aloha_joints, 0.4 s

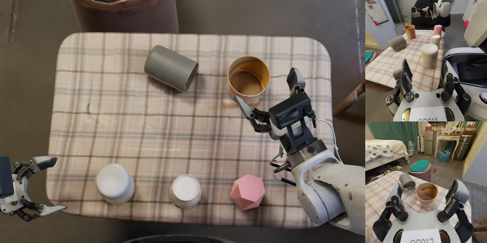R joints -38 -47 -31 -82 -5 21 -57, 469 -123 163, 87 50 0, 50 -87 0, 113. L joints 81 -42 -28 -52 91 -30 77, 267 252 124, 26 -96 -11, -97 -26 0, 86. Camera 129 18 1163, 25 1 -97, 3 -100 0
[1.408, -0.735, -0.492, -0.916, 1.595, -0.516, 1.337, 0.68, -0.662, -0.824, -0.539, -1.426, -0.093, 0.373, -0.992, 0.89]

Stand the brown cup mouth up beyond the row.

done
